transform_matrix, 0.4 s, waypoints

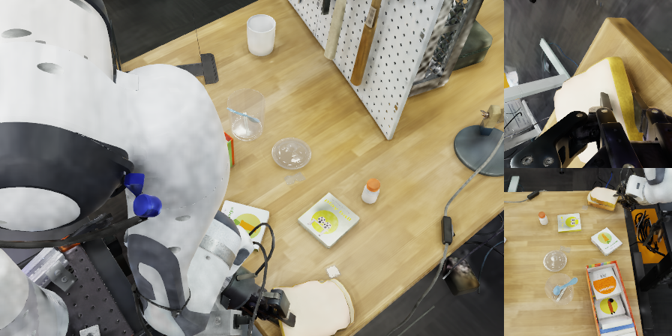R 379 -237 35, 43 -57 -71, -42 57 -71, 25. Camera 147 -454 944, 35 47 -81, 81 -59 0
matrix: -0.799 -0.423 0.427 0.379 -0.601 0.565 -0.565 -0.237 -0.003 -0.708 -0.706 0.035; gripper: 0.025

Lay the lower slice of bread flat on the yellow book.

matrix: -0.799 -0.426 0.425 0.379 -0.601 0.571 -0.559 -0.235 -0.005 -0.702 -0.712 0.086; gripper: 0.000
